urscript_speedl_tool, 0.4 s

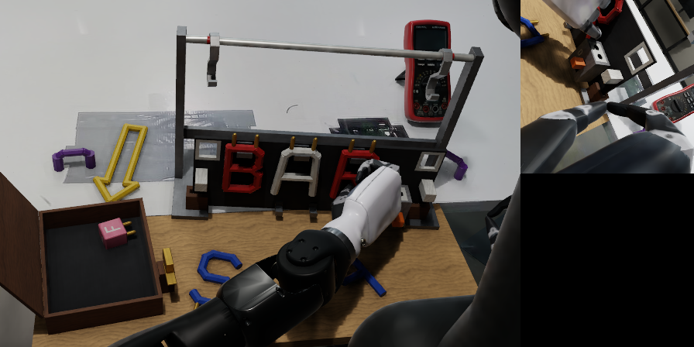R 366 602 567, -65 35 67, 31 -68 66, 0, tips -6 97 165, -5 127 173, -16 96 119, -34 97 119, -51 98 109. L 208 640 646, -14 34 93, 93 -27 23, 11, tips -13 99 168, -14 139 175, 1 103 122, 22 107 121, 38 110 118. Camera 719, 7 70 71, 99 -10 0

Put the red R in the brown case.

speedl(in_tool([0.000, 0.000, 0.000, 0.00, 0.00, 0.00]), a=5) # right
rq_move(255) # right
set_thumb([0.000, 0.000, 0.000]) # right
set_index([0.000, 0.000, 0.000]) # right
set_middle([0.000, 0.000, 0.000]) # right
set_ring([0.000, 0.000, 0.000]) # right
set_little([0.000, 0.000, 0.000]) # right
speedl(in_tool([0.021, 0.009, -0.017, 0.00, 0.00, 0.01]), a=5) # left
rq_move(255) # left
set_thumb([0.000, 0.000, 0.000]) # left
set_index([0.000, 0.000, 0.000]) # left
set_middle([0.000, 0.000, 0.000]) # left
set_ring([0.000, 0.000, 0.000]) # left
set_little([0.000, 0.000, 0.000]) # left
